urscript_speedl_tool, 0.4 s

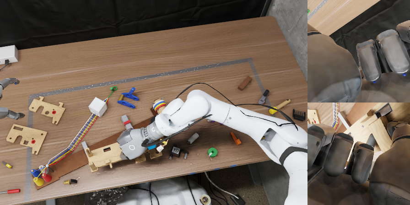R -85 1021 349, -21 86 46, 94 5 35, 23, tips -60 -147 231, -58 -178 232, -30 -145 134, -9 -147 130, 10 -154 122. L -442 816 434, 12 94 31, -25 -28 93, 95, tips -74 115 223, -77 229 222, -30 153 127, -9 155 123, 10 161 115. Camera 1131, 0 88 47, 100 0 0

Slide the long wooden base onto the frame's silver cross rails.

speedl(in_tool([-0.032, -0.053, 0.046, 0.13, -0.02, -0.23]), a=5) # right
rq_move(255) # right
set_thumb([0.000, 0.000, 0.000]) # right
set_index([0.000, 0.000, 0.000]) # right
set_middle([0.000, 0.000, 0.000]) # right
set_ring([0.000, 0.000, 0.000]) # right
set_little([0.000, 0.000, 0.000]) # right
speedl(in_tool([0.000, 0.000, 0.000, 0.00, 0.00, 0.00]), a=5) # left
rq_move(0) # left
set_thumb([0.000, 0.000, 0.000]) # left
set_index([0.000, 0.000, 0.000]) # left
set_middle([0.000, 0.000, 0.000]) # left
set_ring([0.000, 0.000, 0.000]) # left
set_little([0.000, 0.000, 0.000]) # left
